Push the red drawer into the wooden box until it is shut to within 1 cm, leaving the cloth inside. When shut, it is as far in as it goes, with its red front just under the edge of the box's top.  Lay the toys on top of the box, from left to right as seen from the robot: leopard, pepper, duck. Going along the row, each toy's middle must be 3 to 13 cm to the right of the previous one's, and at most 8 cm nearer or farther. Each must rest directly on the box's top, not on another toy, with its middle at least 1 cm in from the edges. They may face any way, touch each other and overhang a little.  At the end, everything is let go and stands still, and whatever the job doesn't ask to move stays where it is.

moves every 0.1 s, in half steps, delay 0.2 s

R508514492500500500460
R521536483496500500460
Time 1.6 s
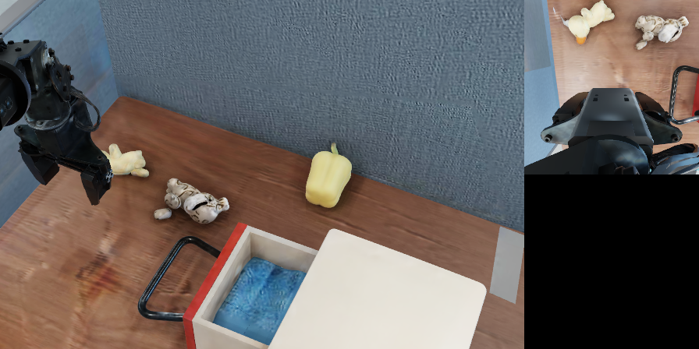C548 R457637364502600506410499544056

R534558470494500502460
R542574462492500504477
R559578451492502506493
R567574450492502506500
R571554452492504504500
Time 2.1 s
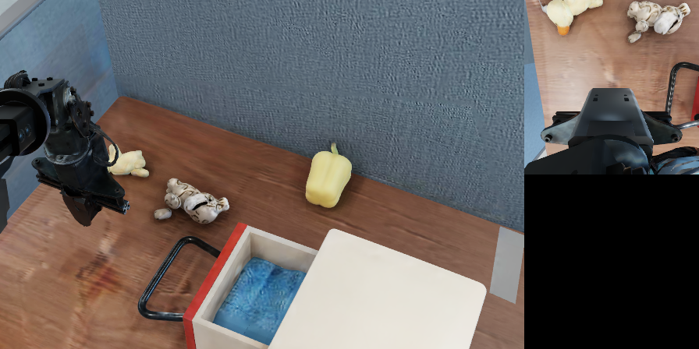C548 R461646359501600504409499542000

R571534458496504502500
R566518466
R564510468
R562508469
R568508464
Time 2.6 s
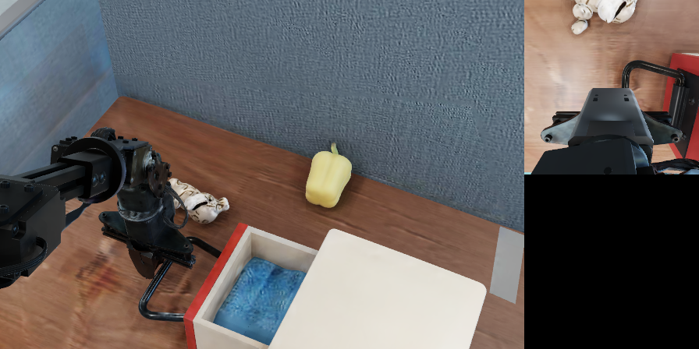C548 R476655351499600501409499541000

R570506464
R568506466
R560506469
R552506473
R539506478
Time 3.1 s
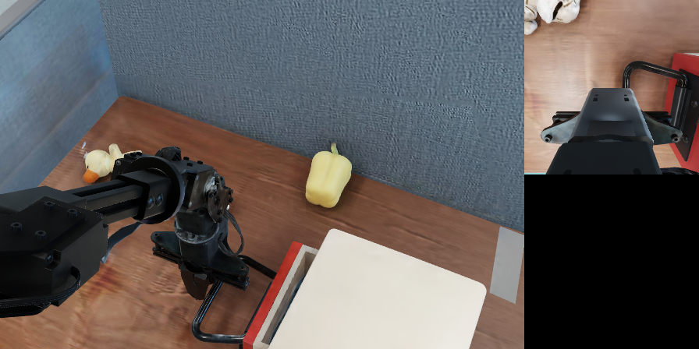C548 R489656345498600500409498542000

R531506482
R521506487
R515506491
R511508491
R509506490
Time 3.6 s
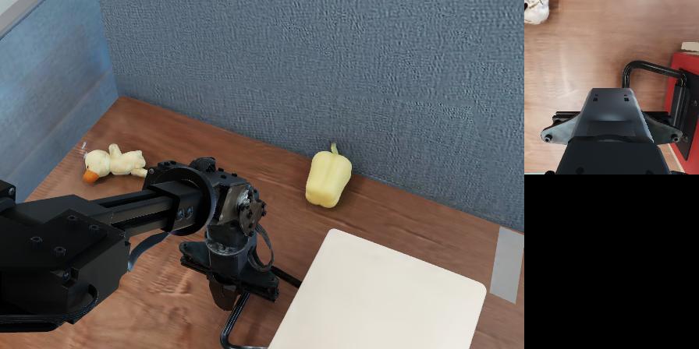C548 R495656342498600501410498543000

R511506491
R506506492
R504504496
R502502498
R502502496
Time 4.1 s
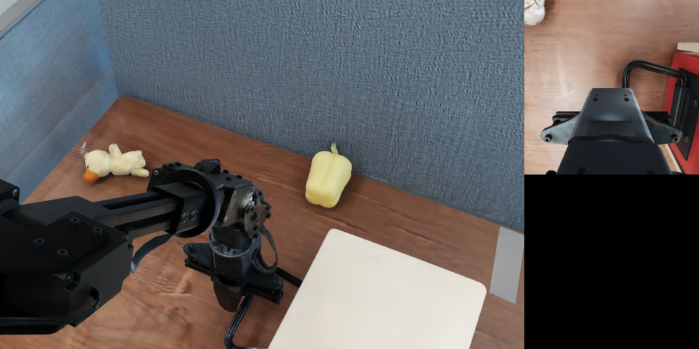C548 R496656342499600501410498543000

hold
R481492513498500500540
R460480530498500500540
R440472561500512498540
R429468580502522500526
R425472594506538500513
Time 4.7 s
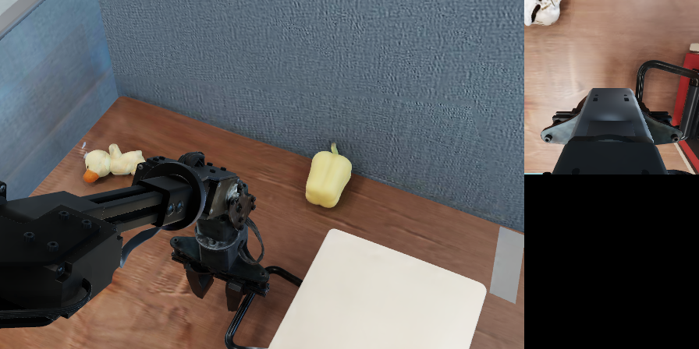C548 R492654345499600501411498546037

R412478601506550502500
R419486593504556504500
R425488588504556504500
R425490588504556504500
R421490590506558506500
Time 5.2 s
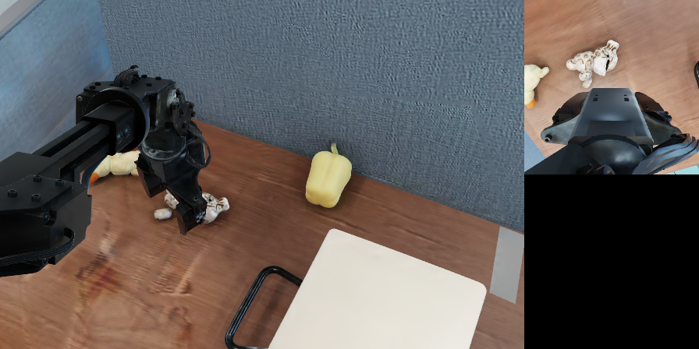C548 R479646366501600508442494581056

R421498586504546506500
R425506580502536506500
R441520559500520504500
R454532537500508502500
R467524514
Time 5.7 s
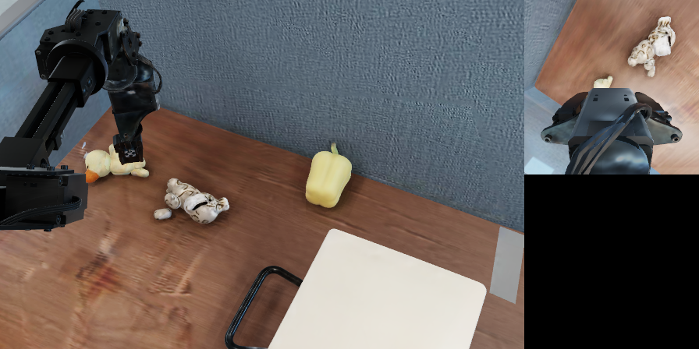C548 R466644387500599513484487598056

R474510503
R476500501
R478498501
R478498499
R478500499
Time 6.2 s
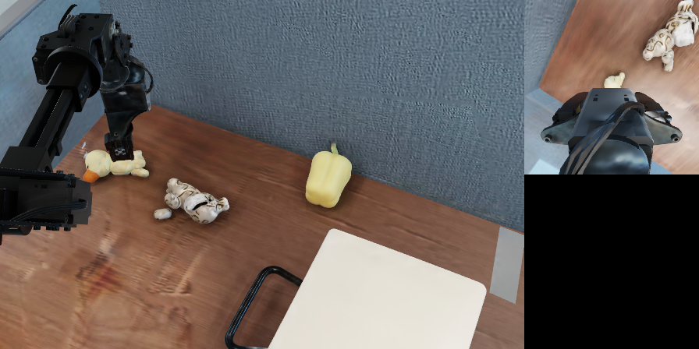C548 R464647390500599514487486598056

R482500499
R488500499
hold
hold
hold
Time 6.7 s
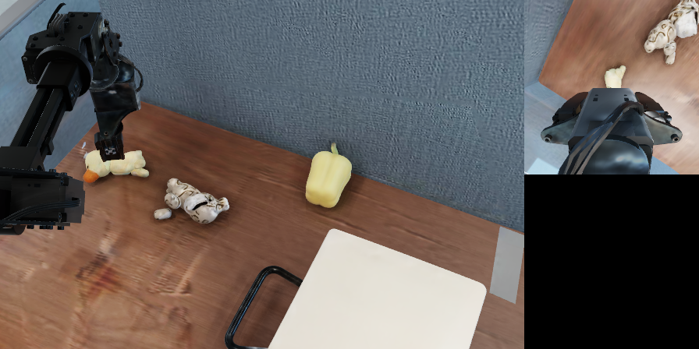C548 R461647390500599513486487598056

R506518500
R512536501498498500500
R512552503
R510560505
R508546508
R506532506
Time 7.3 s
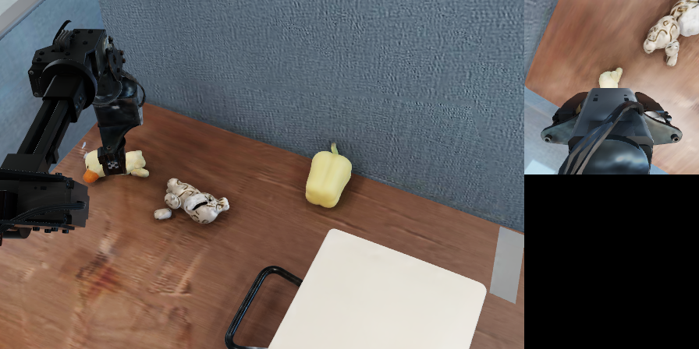C548 R461654390500600509487491599056

R504514506
R504504504
R504500504
R504498504
R504500504
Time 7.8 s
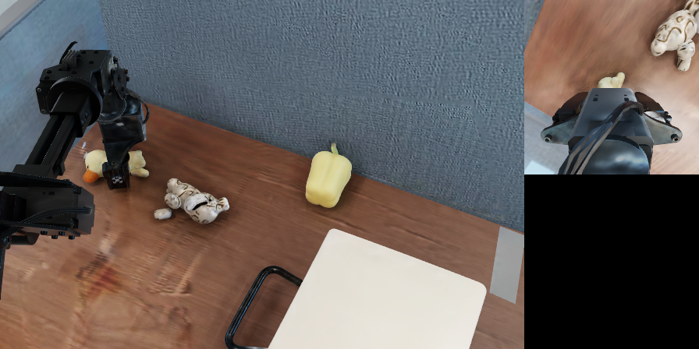C548 R461660390500600509486491599056

R504500504
hold
hold
hold
hold
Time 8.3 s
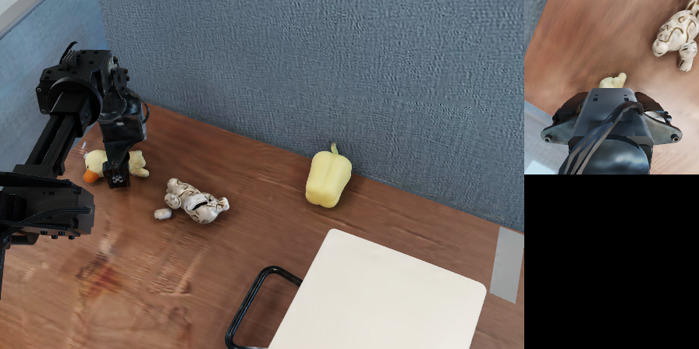C548 R461660391500599510486490599056

R502500500500500500460
R502500500500500500460
R502500500500500500460
R500500500500500500478
R500498500500500500483
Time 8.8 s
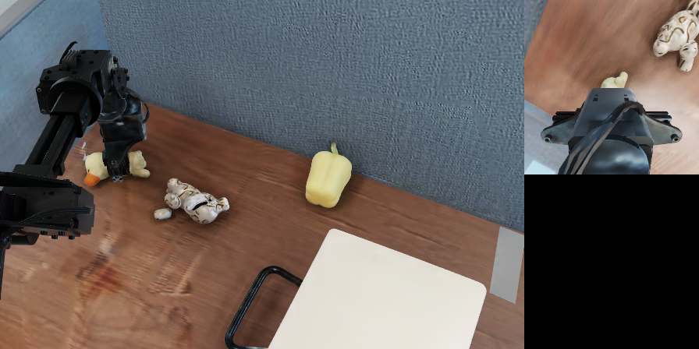C548 R461660391500599510486490599020

R500500500500500500483
R502500500500500500484
R502480498
R502458494
R515426479498498500490
R526398465500494500490
R555394443502488500490
